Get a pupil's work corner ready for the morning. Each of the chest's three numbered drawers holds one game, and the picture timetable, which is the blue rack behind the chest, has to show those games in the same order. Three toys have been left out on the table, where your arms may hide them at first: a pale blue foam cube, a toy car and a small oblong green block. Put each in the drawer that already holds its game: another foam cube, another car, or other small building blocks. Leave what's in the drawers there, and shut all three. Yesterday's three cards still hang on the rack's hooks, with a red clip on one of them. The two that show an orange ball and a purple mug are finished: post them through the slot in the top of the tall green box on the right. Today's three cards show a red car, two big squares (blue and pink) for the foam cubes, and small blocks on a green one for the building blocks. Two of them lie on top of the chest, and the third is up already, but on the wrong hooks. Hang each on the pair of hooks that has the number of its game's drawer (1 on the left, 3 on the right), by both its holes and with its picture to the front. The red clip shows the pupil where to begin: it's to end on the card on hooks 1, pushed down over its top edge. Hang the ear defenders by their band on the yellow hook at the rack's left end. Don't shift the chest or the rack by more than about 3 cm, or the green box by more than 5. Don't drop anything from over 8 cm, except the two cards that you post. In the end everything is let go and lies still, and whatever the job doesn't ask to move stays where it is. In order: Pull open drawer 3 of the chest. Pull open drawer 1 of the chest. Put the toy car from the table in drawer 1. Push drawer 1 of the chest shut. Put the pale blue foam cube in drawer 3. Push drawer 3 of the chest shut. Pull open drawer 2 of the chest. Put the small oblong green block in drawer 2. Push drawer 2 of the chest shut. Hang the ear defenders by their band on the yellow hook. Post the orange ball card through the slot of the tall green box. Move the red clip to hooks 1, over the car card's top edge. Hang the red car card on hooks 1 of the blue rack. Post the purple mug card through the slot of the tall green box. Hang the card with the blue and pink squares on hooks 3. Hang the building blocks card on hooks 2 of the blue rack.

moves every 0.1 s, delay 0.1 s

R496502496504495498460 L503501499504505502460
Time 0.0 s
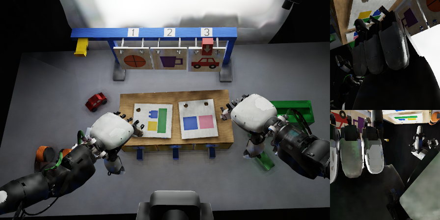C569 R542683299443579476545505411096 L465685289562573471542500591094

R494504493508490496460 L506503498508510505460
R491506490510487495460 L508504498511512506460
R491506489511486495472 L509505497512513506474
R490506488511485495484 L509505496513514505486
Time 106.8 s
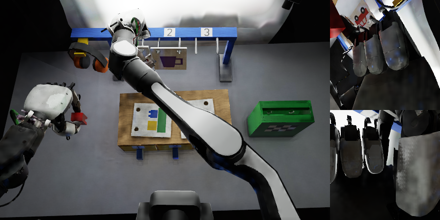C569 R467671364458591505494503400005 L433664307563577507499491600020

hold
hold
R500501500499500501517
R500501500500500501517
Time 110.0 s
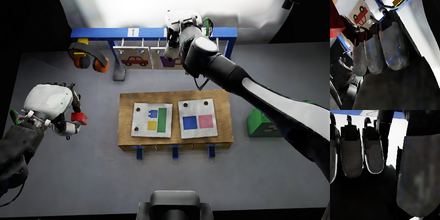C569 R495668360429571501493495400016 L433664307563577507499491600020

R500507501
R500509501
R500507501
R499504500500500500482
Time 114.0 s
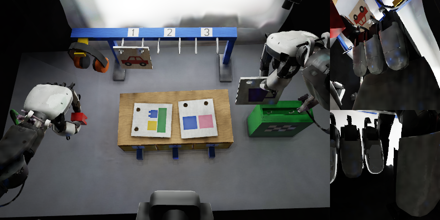C569 R554644319434574490494482402005 L433664307563577507499491600020

R536495493500501504498
R523498496500501503498
R519502498500501504498
R520503497
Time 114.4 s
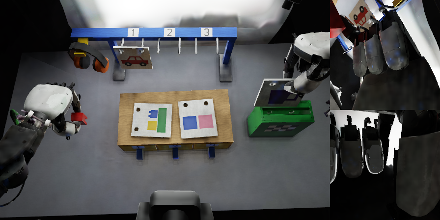C569 R565642317432573491495483402005 L433664307563577507499491600020

R520502498500501503498
R517504498499501503498
R512506499
R508507500500500502498
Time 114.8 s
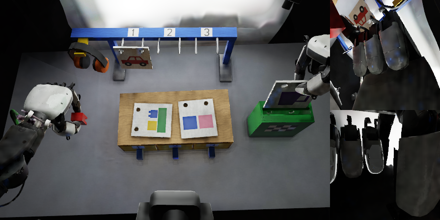C569 R572643316431571491496483401005 L433664307563577507499491600020

R507507500
R506507501501500502498
R506506501
R506507501
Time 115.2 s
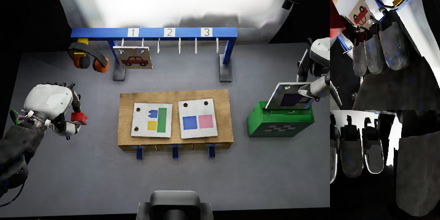C569 R574645316430571491497484401005 L433664307563577507499491600020

R506506501
R504504501
R502502501
hold
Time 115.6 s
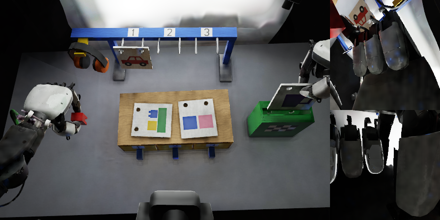C569 R575647316429570491497484401005 L433664307563577507499491600020

hold
hold
R502505500500499501498
R502510500499498500498
R503516499
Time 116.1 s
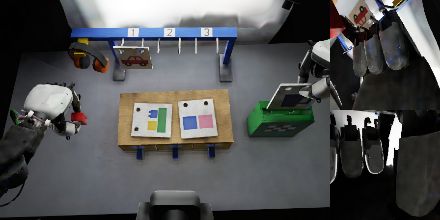C569 R575648316429570489499484401005 L433664307563577507499491600020

R502518498
R501512498
R501511498
R499510499
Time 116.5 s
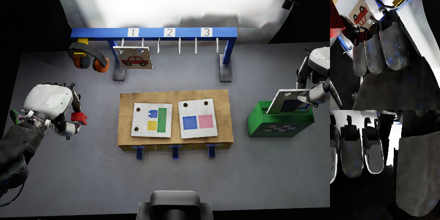C569 R576654315429570489498483402005 L433664307563577507499491600020

R500510498
R501508498
R501507498
R499507499
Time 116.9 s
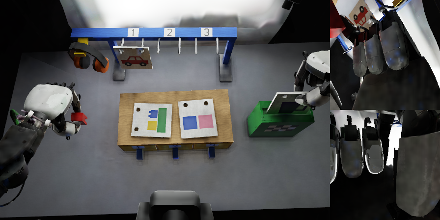C569 R576657315429570489499483401005 L433664307563577507499491600020

R499507499
R500507499
R500505499
R500502499
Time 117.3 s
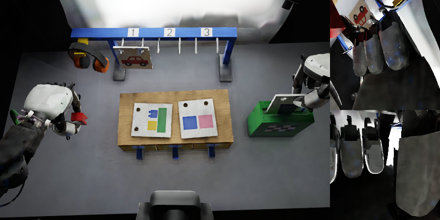C569 R576660315429570489498483401005 L433664307563577507499491600020

hold
hold
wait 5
R499500500500500500527 L503500510501503498490
R499500500500500500527 L506501520501506495490
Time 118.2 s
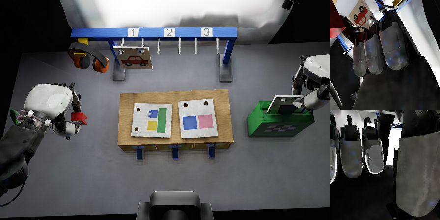C569 R576660314429570489499483401006 L433663307563577507499491600020

R500500500500500500519 L509500529502507494490
R500500500500500500512 L512499534503508493490
R500500500500500500508 L514499536502508493490
R500501500500500500506 L514500536501508494490
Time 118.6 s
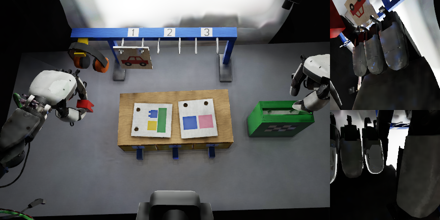C569 R576660314429570489499483401021 L437663317570571503507489599020

R500492500500500500505 L514498536501506494490
R501482500 L514496536501505495490
R494484500505496497500 L515495535500504496490
R487491499510493495500 L517494534498504496490
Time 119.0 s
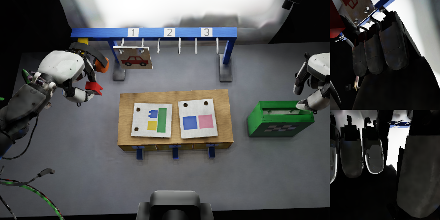C569 R576656315431571490499486401022 L443662332576565497515487598020

R484500496513491492500 L518493533497503498490
R484506494514491492500 L519492534496502501490
R486508491513491492500 L520491534496500504490
R487506491513492492500 L523490535496499504490
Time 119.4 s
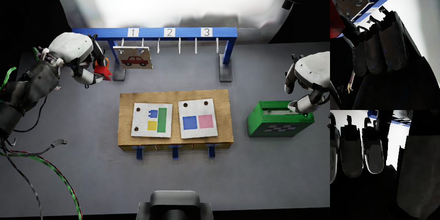C569 R570657313440580496511503401022 L448660343576564492516493598020

R488503491513492493500 L526489532496498503490
R487502490513492493500 L526488530496497502490
R489501491513491494528 L526487529497496503490
R489500491513489493528 L526486528497494503490
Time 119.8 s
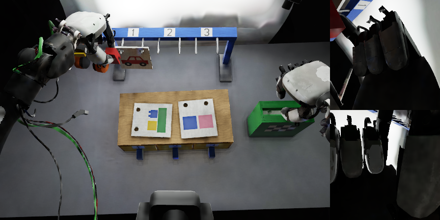C569 R566658311447585503521517404025 L455656353574566492512498599020

R490498493512489494522 L526490526498494503490
R490498493512487493514 L527494524499494503490
R490499493512486492509 L518504515500497502490
R489499492511486493506 L510511506
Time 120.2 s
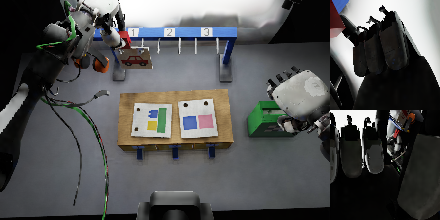C569 R562657308457589511541531414045 L465653363572569498503500600020

R490499491510485494505 L503514501
R491499491510484494505 L497514500
R493498491510485494500 L498512501
R493498491510485494500 L499511501
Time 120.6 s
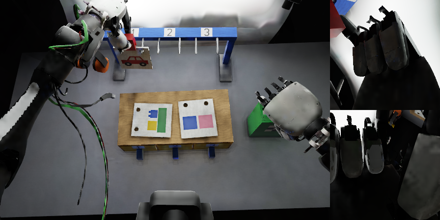C569 R559657305461591515558537427046 L466658363572569497503501600020

R496498494506491497500 L499507501
R498498495506493498500 L499506500
R498497496507492497500 L500506501
R497499493507491497500 L500507501
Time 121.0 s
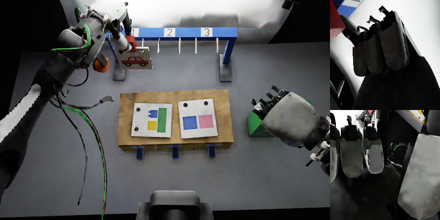C569 R557656301465592520571540442047 L466661364572569498503500600020

R498498497505494499500 L500504501
R498501496503494499500 L500504501
R498500497505493498500 L500506502
R498501495505492497500 L500507502
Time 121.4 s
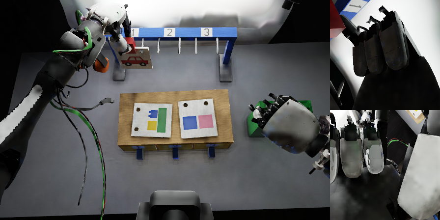C569 R556656300465591524576542450047 L465663364572569498502501600020

R498501497503495499500 L500505501
hold
hold
hold
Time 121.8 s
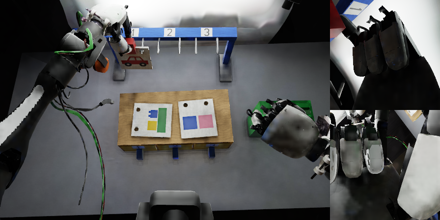C569 R555656299465591525579542456047 L465664364572569498502500600020

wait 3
L500501500499500501526
L501500500499500501526
L501500500500500500519
L500499500500500499512
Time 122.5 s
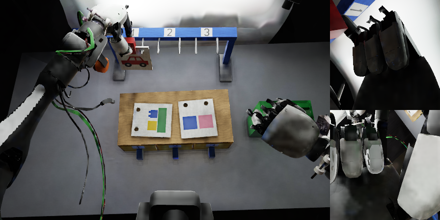C569 R556656299466591525579542456047 L465664364572570498502501600033

L500499500500500500508
L500499500500500500506
L500500500500500500505
hold
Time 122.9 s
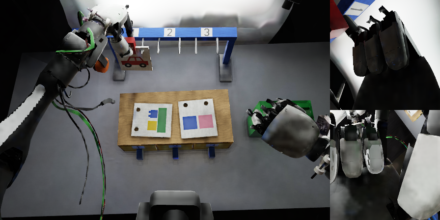C569 R556656299466591525579542456047 L466664364572569498503501600037

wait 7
L500488500
L501475499
L504468498502502501500
L506470495502505503500
L510482487502509508500
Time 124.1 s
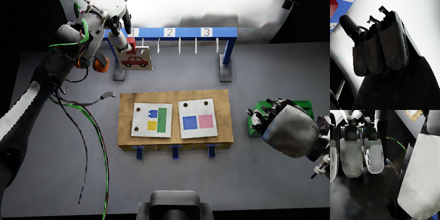C569 R556656299466591525579542456047 L466655363569572496506500600037

L513492482502512512500
L516498479502514513500
L515501479503514513500
L514503479503514514500
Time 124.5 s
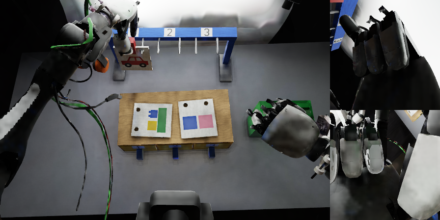C569 R556656299466591525579542456047 L470653357556582489521499598037

L512503480503514515500
L511505480503514514500
L511506480504514514500
L510506480504514514500
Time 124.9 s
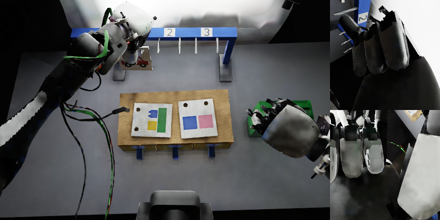C569 R556656299466591525579542456047 L474655350532593485541500591037

L510506480503514514500
L510506480503514514500
L509507481504514514500
L508508481504515514500
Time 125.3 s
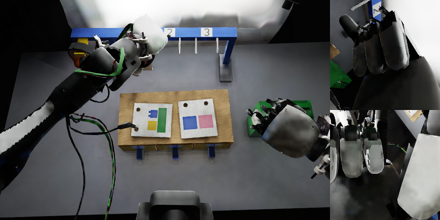C569 R556656299466591525579542456047 L477657343510599486558506582037

L508508480504515514500
L508508480503514514500
L508508480504514514500
L508509481504514514486
